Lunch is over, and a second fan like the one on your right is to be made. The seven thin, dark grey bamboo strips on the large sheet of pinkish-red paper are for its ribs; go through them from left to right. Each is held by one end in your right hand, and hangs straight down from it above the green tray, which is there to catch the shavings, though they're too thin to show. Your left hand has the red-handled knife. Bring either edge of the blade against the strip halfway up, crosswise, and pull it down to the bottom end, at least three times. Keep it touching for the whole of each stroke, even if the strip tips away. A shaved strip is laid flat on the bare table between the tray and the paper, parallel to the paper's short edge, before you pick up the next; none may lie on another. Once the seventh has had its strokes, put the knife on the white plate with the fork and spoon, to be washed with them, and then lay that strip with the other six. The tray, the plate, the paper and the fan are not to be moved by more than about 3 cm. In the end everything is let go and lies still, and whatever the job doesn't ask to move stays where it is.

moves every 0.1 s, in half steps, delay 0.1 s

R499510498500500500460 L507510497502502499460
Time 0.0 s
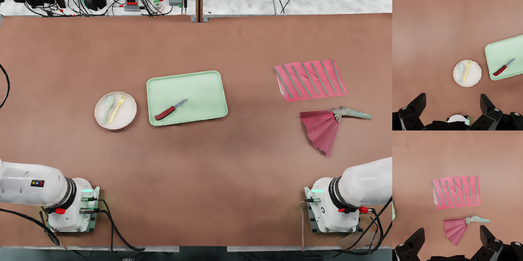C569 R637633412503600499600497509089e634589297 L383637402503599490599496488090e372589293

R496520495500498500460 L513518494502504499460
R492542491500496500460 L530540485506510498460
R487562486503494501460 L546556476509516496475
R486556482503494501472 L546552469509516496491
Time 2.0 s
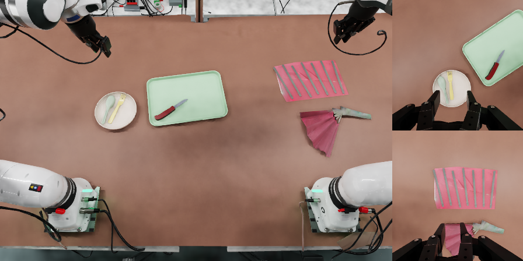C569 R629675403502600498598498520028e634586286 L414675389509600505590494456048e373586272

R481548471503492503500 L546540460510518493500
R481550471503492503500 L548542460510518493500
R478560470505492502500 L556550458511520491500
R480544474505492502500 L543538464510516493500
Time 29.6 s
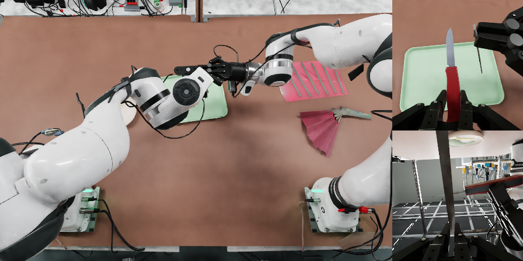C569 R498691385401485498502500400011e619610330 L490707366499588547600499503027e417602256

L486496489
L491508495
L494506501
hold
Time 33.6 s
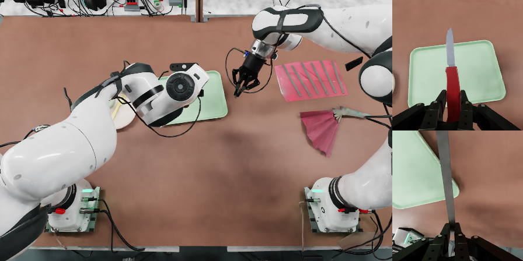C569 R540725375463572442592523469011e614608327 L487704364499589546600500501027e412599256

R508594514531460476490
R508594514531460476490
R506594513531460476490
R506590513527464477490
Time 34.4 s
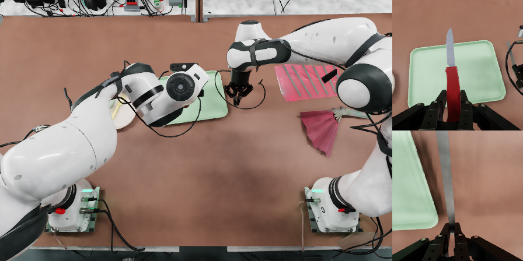C569 R543745375499590457600505508011e603613326 L487704364499589546600500501027e412599256

R505552511506496493490
R503548507504496494490
R501546506504496494490
R501544506504496494490
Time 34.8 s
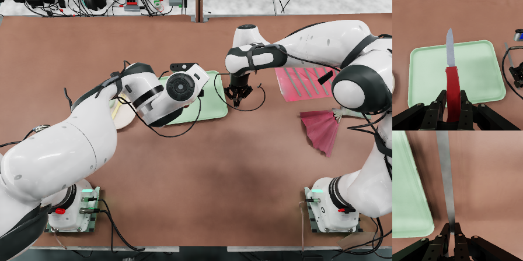C569 R544749376502591460599503511011e601614327 L487704364499589546600500501027e412599256

R499544507505496496490
R499540507505496496490
R499536507505498496490
R501530506
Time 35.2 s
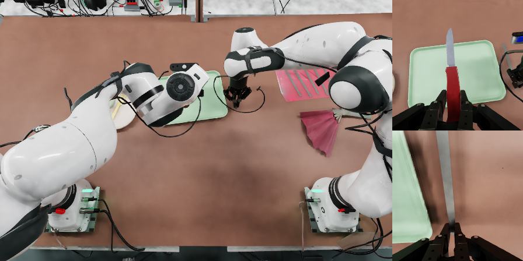C569 R544752376503592461599502513011e600615327 L487704364499589546600500501027e412599256

R501526506
R501524506
R502522506
R502522506
R500522504
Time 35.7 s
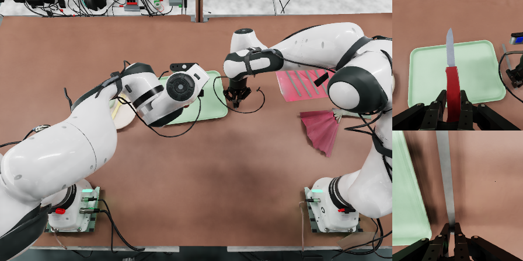C569 R544753376504592462599501514011e600616327 L487704364499589546600500501027e412599256

R499516503
R497510503
R495502504
R497496503
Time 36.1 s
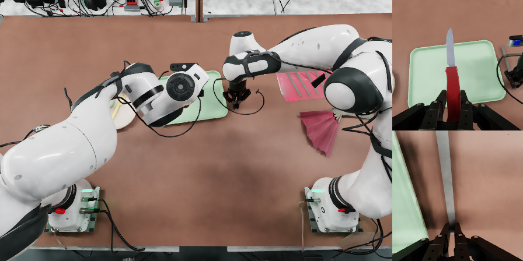C569 R544756376505592462599500514011e598617328 L487704364499589546600500501027e412599256

R499494503
R500496500
R501496497
R503498497
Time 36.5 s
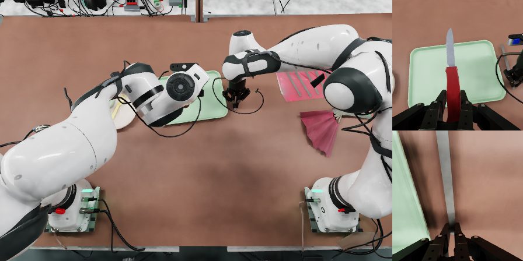C569 R544756377505593463599500513011e598618328 L487704364499589546600501501027e412599256

R503498497
R503498497
R503498497
R503498497
R503498497
R503498497
hold
R502498499498500501514
R502498499500500500513
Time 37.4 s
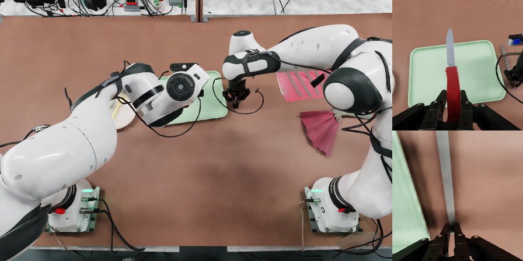C569 R544756377505593462599500513011e598618328 L487704364499589546600501501027e412599256

R500500500500500500513
R500500500500500500505
R501490502
R503480501
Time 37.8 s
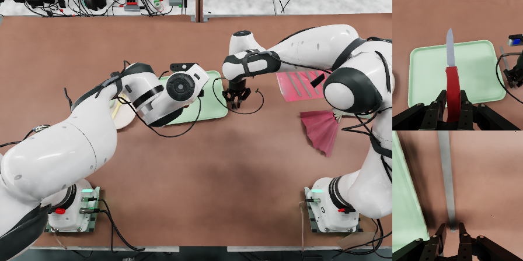C569 R544756376505592462599500513025e598618328 L487704364499589546600501501027e412599256

R521460504503498501500
R538440507505498502500
R565436509508496503500
R586438506511494504500
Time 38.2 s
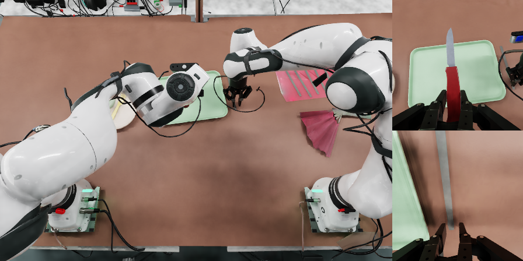C569 R546752378506593463599499513025e600615327 L487704364499589546600501501027e412599256

R599448503511490506500
R605462500514490507500
R604472503516488506500
R604480503516488506500
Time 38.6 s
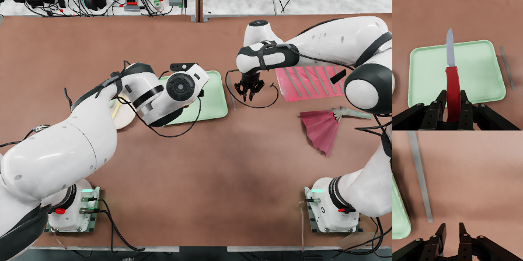C569 R559745381506595468599499515025e606608322 L487704364499589546600501501027e412599256

R575486498511490506500
R574490500512490508500
R578492503514490507500
R590494507517488508500
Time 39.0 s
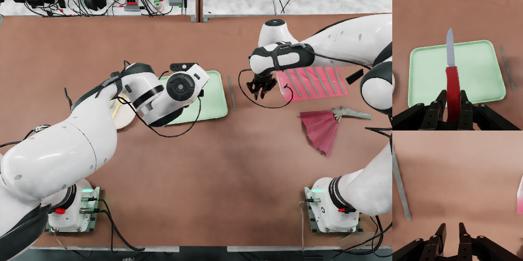C569 R571743383506596473598499518025e611603319 L487704364499589546600501501027e412599256

R573492503514490507500
R577492501514490507500
R580492504514490507500
R590494507516490506500
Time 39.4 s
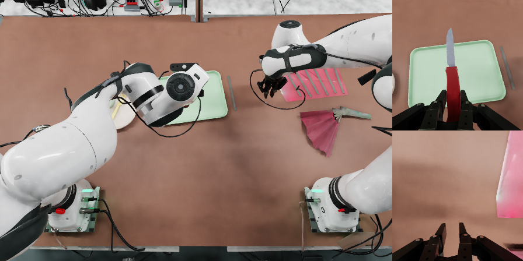C569 R582744385505597478598500521025e615600316 L487704364499589546600501501027e412599256

R573494503513492505500
R576496504513490505500
R579498505515490504500
R588500507516488506500
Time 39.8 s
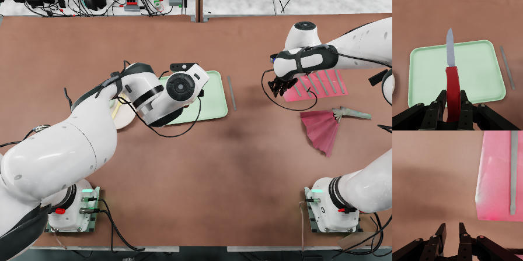C569 R594744387504598483597500523025e619598314 L487704364499589546600501501027e412599256

R571498504513490505500
R576500504513490505500
R579500505515490504500
R584502507516490506500
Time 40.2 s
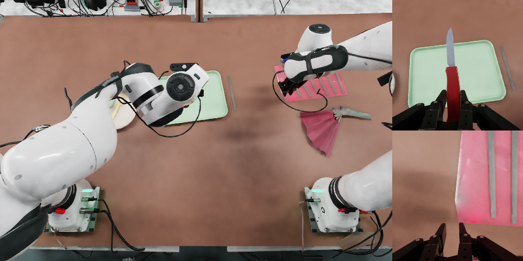C569 R605745389503599488596500526025e623597314 L487704364499589546600501501027e412599256

R571500504513490505500
R564500502512492503500
R553500501512492503500
R545500502512492503500
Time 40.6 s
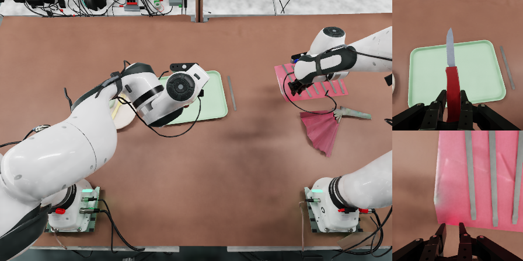C569 R616747390502600492596500529025e626596314 L487704364499589546600501501027e412599256

R541500499511492504500
R537498499509494505500
R530498498508494503500
R521496498508496503500
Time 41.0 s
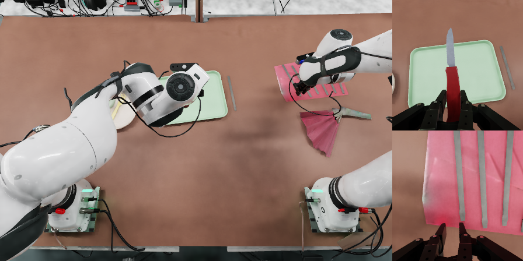C569 R622748391502600495595500531025e627596314 L487704364499589546600501501027e412599256

R516498497508496503500
R516498497508496503500
R521500498508494503500
R523500499508496503500
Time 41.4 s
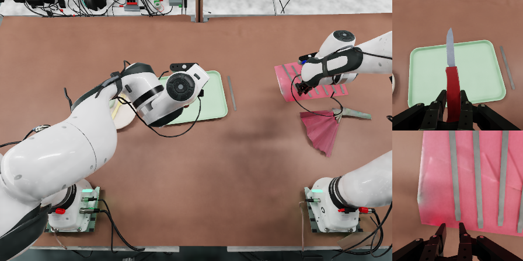C569 R624749392502600497595499531025e628596314 L487704364499589546600500502027e412599256

R519500498506496504500
R513498499506496504500
R506498499506496504500
R504498498506498504500
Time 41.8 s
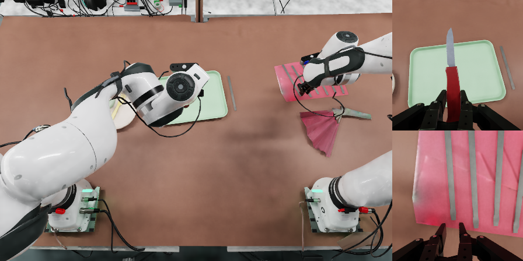C569 R626749392502600498595499532025e629596314 L487704364499589546600500502027e412599256

R501498497504498505500
R503498497
R500498496
R498496496
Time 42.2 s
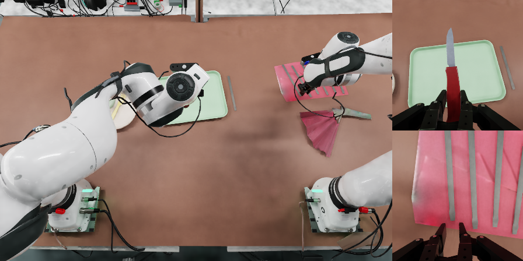C569 R627749392501600499594500533025e629596314 L487704364499589546600500502027e412599256

R497494497
R495494498
R495494498
R496496500
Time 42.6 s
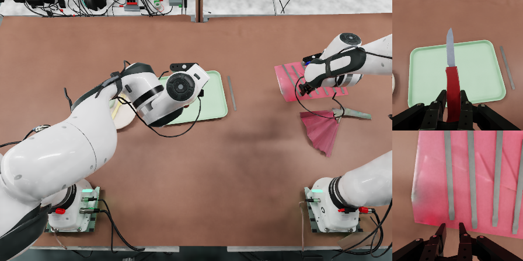C569 R627749392500600500594500533025e629596314 L487704364499589546600500502027e412599256

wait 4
R498510505
R495518513
R491528519498500501500
R491534526
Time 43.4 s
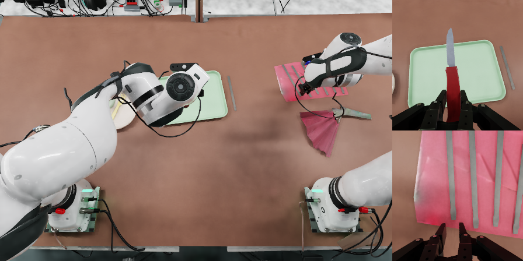C569 R626748391499600500594501533025e629596314 L487704364499589546600500502027e412599256

R491540530499502503500
R495542533
R498542531
R499542529
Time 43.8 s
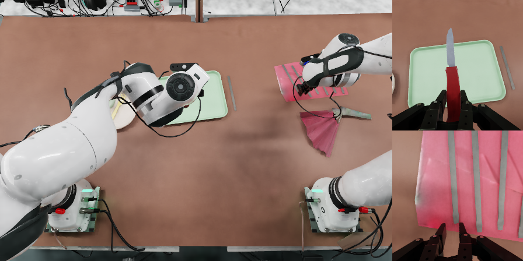C569 R625751392498600500595502532025e629597316 L487704364499589546600500502027e412599256

R500542526
R499536522
R499534522
R498530520
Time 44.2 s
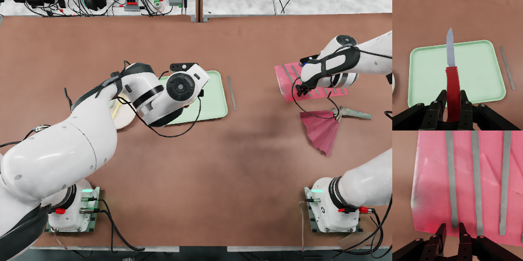C569 R625754393498600499595502532025e629599318 L487704364499589546600500502027e412599256

R498526520
R498524520
R500522520
R500520520
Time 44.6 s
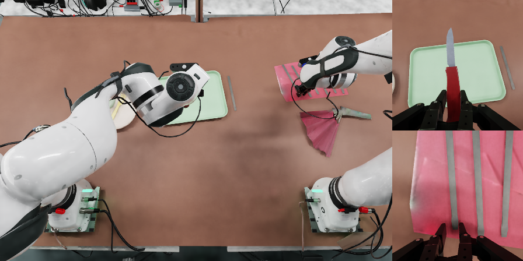C569 R625755393498600499595502532025e629600320 L487704364499589546600500502027e412599256

R500520520
R500520520
R499520518
R499516513
R501510508
